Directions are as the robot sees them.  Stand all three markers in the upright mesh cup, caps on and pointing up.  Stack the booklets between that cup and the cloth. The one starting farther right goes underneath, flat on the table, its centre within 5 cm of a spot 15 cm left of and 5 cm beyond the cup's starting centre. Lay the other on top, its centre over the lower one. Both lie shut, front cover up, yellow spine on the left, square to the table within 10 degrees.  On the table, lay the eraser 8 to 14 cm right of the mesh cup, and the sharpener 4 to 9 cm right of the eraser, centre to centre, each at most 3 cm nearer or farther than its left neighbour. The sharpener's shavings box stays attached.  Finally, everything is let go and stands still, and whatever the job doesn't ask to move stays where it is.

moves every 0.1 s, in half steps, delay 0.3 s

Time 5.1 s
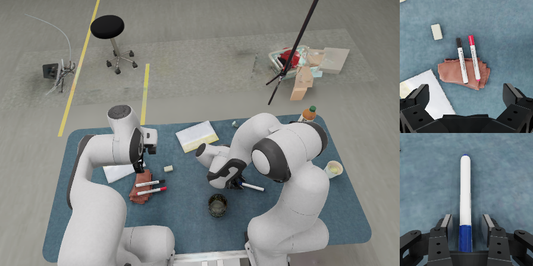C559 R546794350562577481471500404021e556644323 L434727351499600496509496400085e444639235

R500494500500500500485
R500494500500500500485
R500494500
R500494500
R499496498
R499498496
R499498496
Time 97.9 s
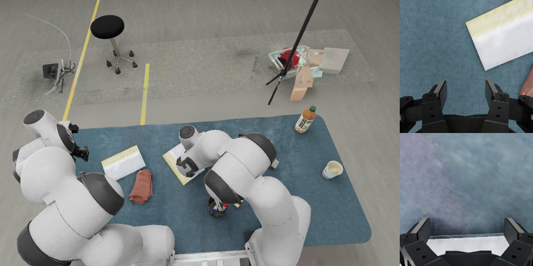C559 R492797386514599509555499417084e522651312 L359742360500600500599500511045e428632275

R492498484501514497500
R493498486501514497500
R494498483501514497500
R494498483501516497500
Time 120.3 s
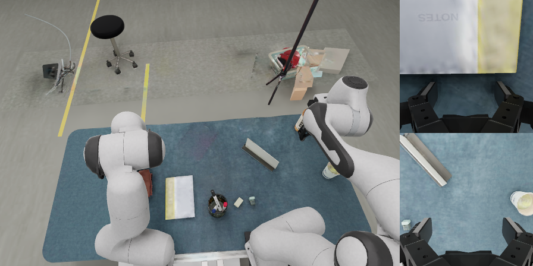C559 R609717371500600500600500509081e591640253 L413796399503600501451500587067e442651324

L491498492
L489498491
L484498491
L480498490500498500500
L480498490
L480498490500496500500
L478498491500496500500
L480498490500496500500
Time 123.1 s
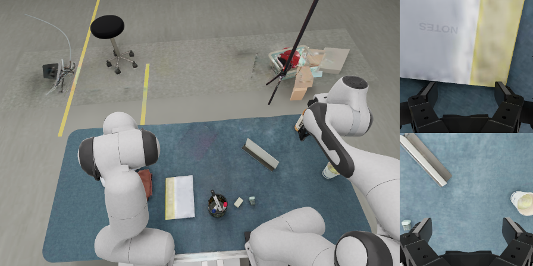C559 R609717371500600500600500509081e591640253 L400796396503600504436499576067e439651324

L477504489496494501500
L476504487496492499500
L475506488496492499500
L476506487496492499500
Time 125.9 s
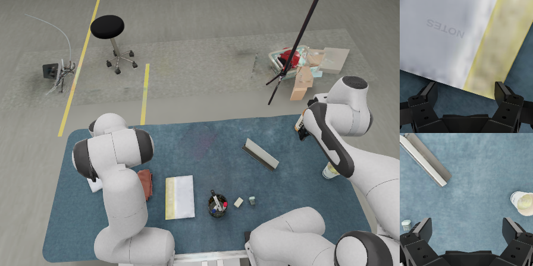C559 R609717371500600500600500509081e591640253 L384796390501600504418498557067e434652325

L480504479496494499500
L482504479496494499500
L485506480496494499500
L481506477496492499500
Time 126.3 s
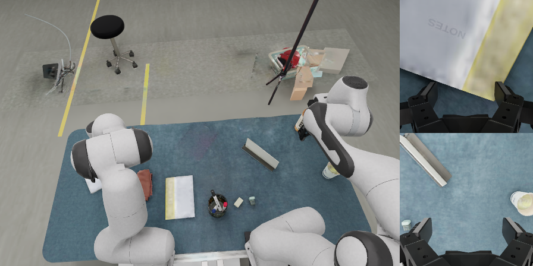C559 R609717371500600500600500509081e591640253 L381796389501600505416499554067e434652325

L481506475495492498500
L481504477495492498500
L481504475495492498500
L483504474496492499500
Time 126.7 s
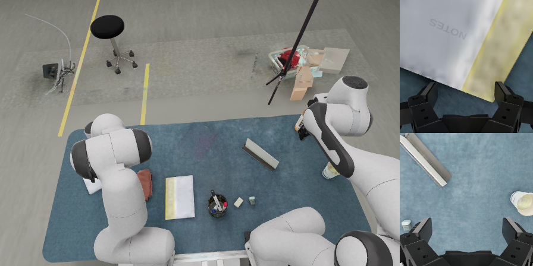C559 R609717371500600500600500509081e591640253 L379796388501600505414499551067e433652325

L485504475496494499500
L485504475497492499500
L483504476497492499500
L483504476497492499500
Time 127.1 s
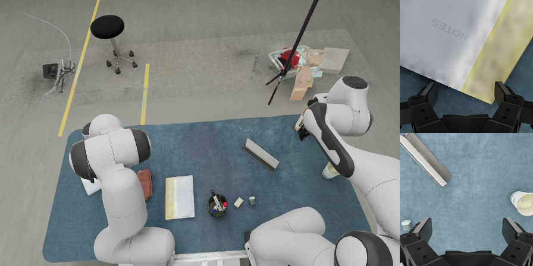C559 R609717371500600500600500509081e591640253 L377796386501600504412499548067e432652325

L483504474496492499500
L482504472496492499500
L485504475496494499500
L485504474496494499500
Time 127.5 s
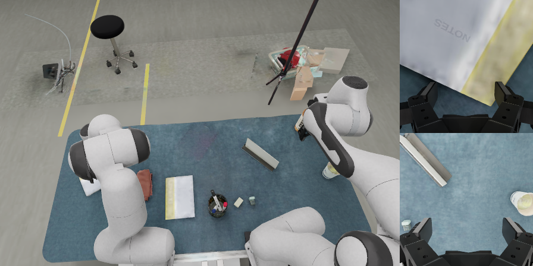C559 R609717371500600500600500509081e591640253 L375796385501600505410499544067e432652324

L483504474497492499500
L485504475497492499500
L488504479497494499500
L492502482
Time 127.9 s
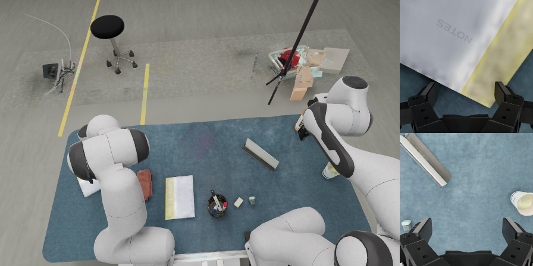C559 R609717371500600500600500509081e591640253 L373796383501600505409499541067e431652324

L494502483
L494502483
L494502483
L497502484
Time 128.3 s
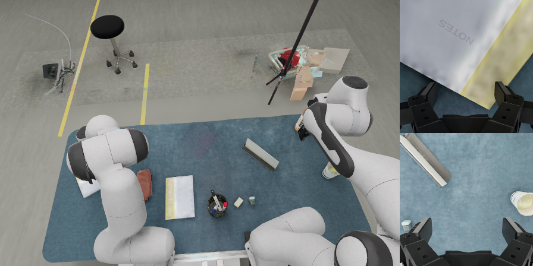C559 R609717371500600500600500509081e591640253 L373796383501600505408499539067e431652324

L501502489
L504502492
L504502494
L504502494
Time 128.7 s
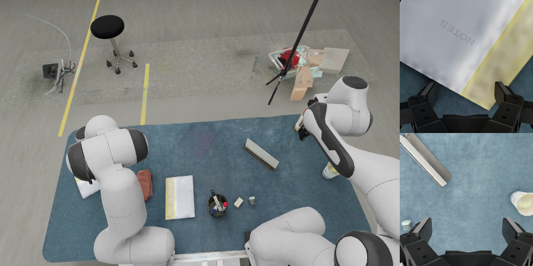C559 R609717371500600500600500509081e591640253 L371796381501600504408499538067e431652324

L503502497
L504502499
L504502499
L504502499
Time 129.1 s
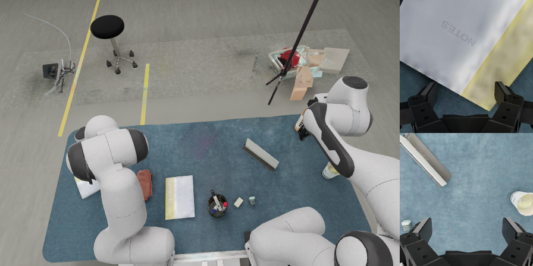C559 R609717371500600500600500509081e591640253 L372796381501600504408500538067e431651324

L504476499498504501500
L502450499
L504442486499530498505
L509438476502554495505
L513448464506576492506
L515460452505590490500
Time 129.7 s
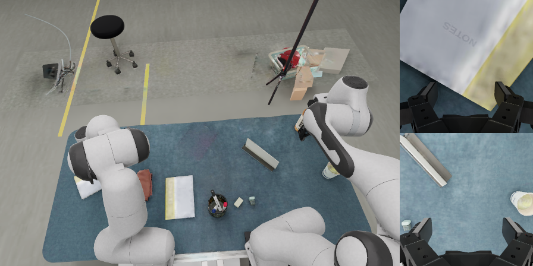C559 R609717371500600500600500509081e591640253 L371794379501600501409500542067e432650323

L514470449507596489500
L515476452506600487500
L517476456507600489500
L515476459507602489500
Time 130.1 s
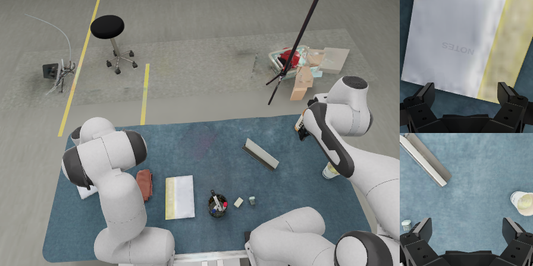C559 R609717371500600500600500509081e591640253 L373791373505600499430504571073e431647319

L515476459507602489506
L515476459507602489506
L514476459509602489507
L514476459509602490500
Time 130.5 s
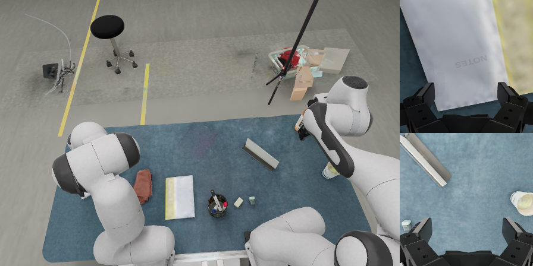C559 R609717371500600500600500509081e591640253 L375792364510599494481508598073e427644314

L512476460509600490500
L512476460508600491500
L510474467508590491500
L509474471508582493500
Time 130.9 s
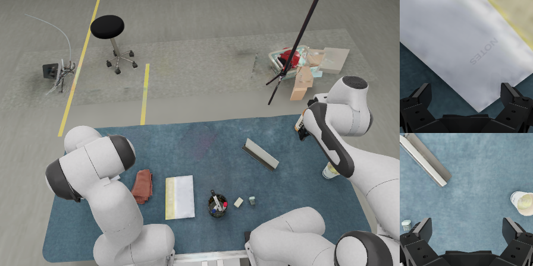C559 R609717371500600500600500509081e591640253 L377793355512599489533507594080e425643310

L507476478508568493500
L506478485509556495500
L502488493508542497505
L500498500508532499505
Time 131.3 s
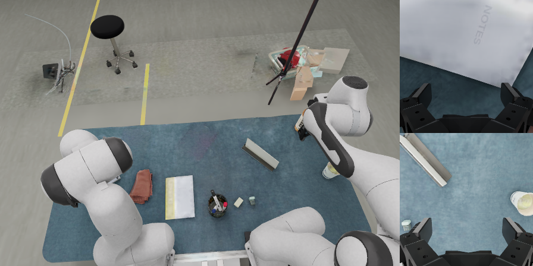C559 R609717371500600500600500509081e591640253 L378793348512598484569504572080e425641307

L496504506509522501500
L493510511510516503500
L487512513508510504500
L486516515508506504500
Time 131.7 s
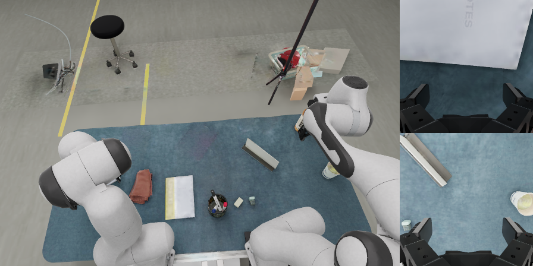C559 R609717371500600500600500509081e591640253 L380794345512598482581501559085e424641306

L485516518506504504500
L486516520508504504500
L486510522508504504500
L486504522508502504500
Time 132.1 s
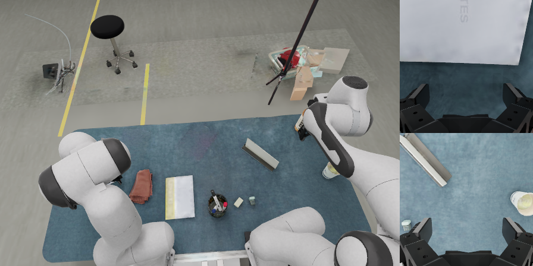C559 R609717371500600500600500509081e591640253 L380796344511598482583500556085e424641307

L487500524507502502500
L487498524507500502500
L487498524507500502500
L486498522507500502500
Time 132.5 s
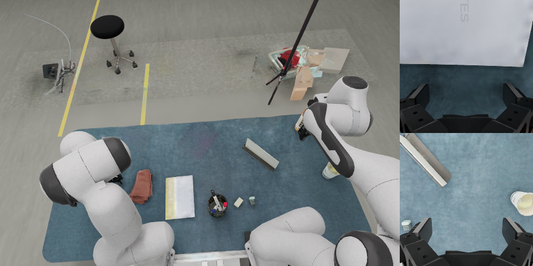C559 R609717371500600500600500509081e591640253 L380797344511598482583501555085e423642308

L489498517
L493500511
L498500505
hold
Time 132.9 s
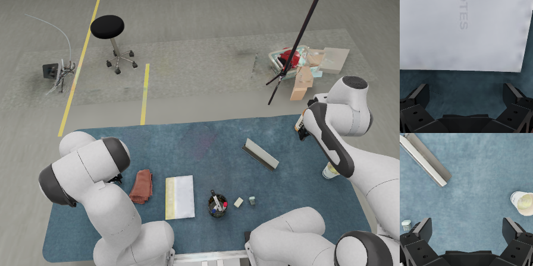C559 R609717371500600500600500509081e591640253 L379797346510598484583500555085e423642308

hold
hold
hold
hold
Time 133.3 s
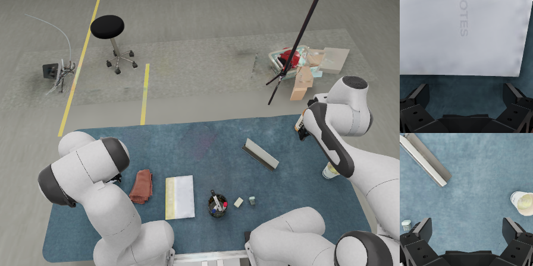C559 R609717371500600500600500509081e591640253 L378797347510598485583500555085e422642308

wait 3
L498500505
L493502511500498500500
L490502514
L489504517500496500500
L489504517
L493502511
L496502512497494499500
L496500514497492499500
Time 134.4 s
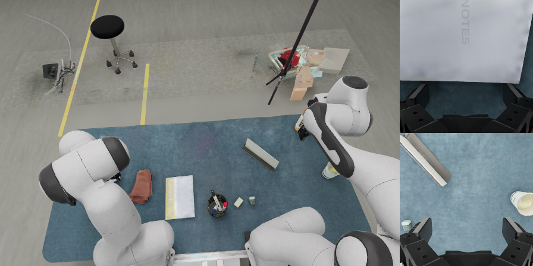C559 R609717371500600500600500509081e591640253 L377797349509599486583500556085e422643309

L497500516497488499500
L498498520497486499500
L498498520497484499500
L501500516497486499500
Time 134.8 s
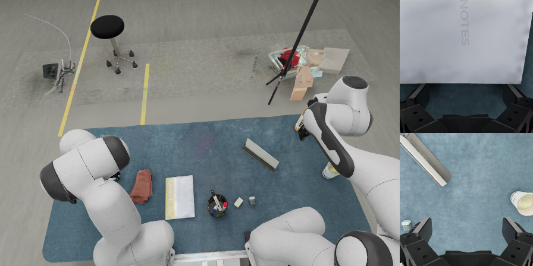C559 R609717371500600500600500509081e591640253 L376798351509599487582500558085e422644311

L499500517497486499500
L499500517495486498500
L498498518495484498500
L496498520496484499500
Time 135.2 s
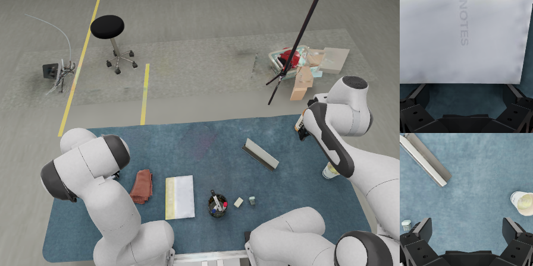C559 R609717371500600500600500509081e591640253 L375798354510599488579499561085e421645312

L496498520497482499500
L499500515497486499500
L499500515497486499500
L499500515496486499500
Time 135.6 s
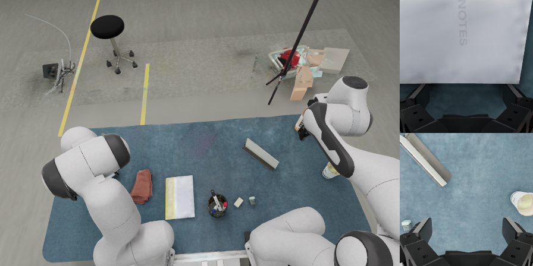C559 R609717371500600500600500509081e591640253 L374798356511599488576499565085e421646313

L498498518496484499500
L496498520496482499500
L494498521496482499500
L497498516496486499500
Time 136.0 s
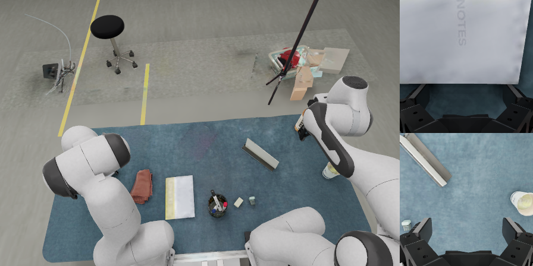C559 R609717371500600500600500509081e591640253 L373798358511599489573499568085e421646314

L497498516497486499500
L497498516497484499500
L495498516497484497500
L494498519495484498500
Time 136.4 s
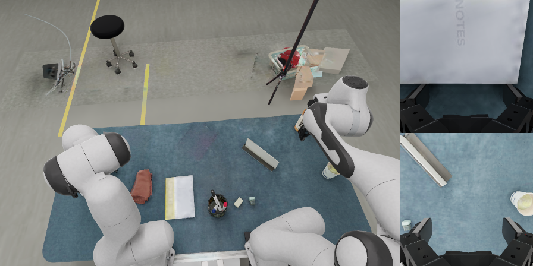C559 R609717371500600500600500509081e591640253 L372798361512599489569499572085e420647315

L494498519496484499500
L494498515496486499500
L494498513496486499500
L494498515497484499500
